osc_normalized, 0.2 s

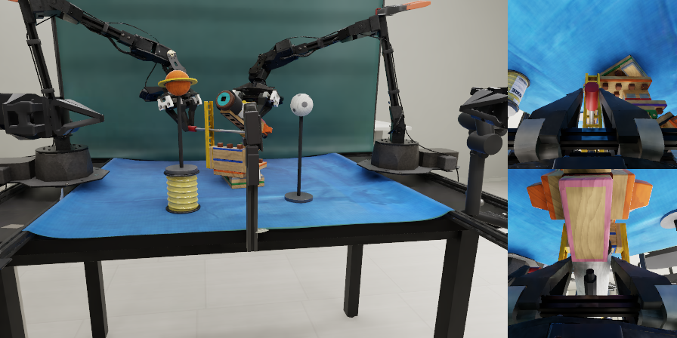R 87 -31 182, -43 33 -84, -59 -81 -2, 43. L 79 148 162, -15 -23 -96, 83 -56 1, 15. Camera -979 107 274, 96 -14 -22, -15 -99 0

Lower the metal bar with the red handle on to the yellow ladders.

[0.000, 0.000, 0.000, 0.000, 0.000, 0.000, -0.09, 0.000, -0.011, -0.003, 0.000, 0.000, 0.000, 1.00]
